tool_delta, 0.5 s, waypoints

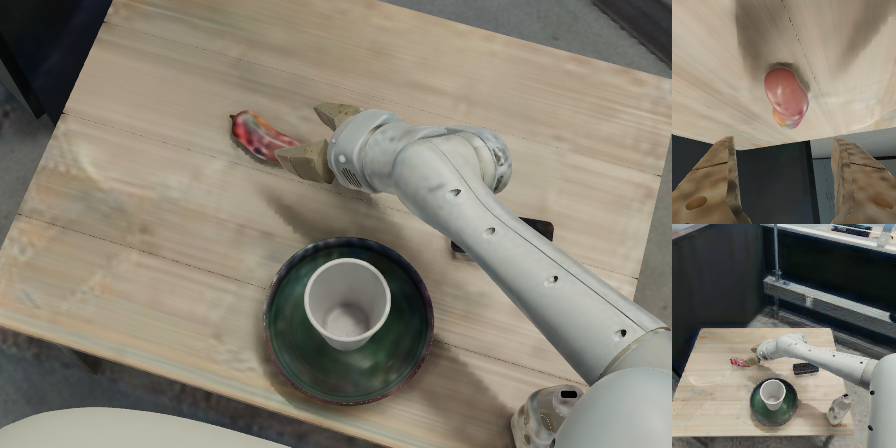R -42 1203 568, -61 67 43, -62 -7 -78, 71. Camera 1289, 0 94 35, 100 0 0

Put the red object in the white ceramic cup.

R534500549501496491499
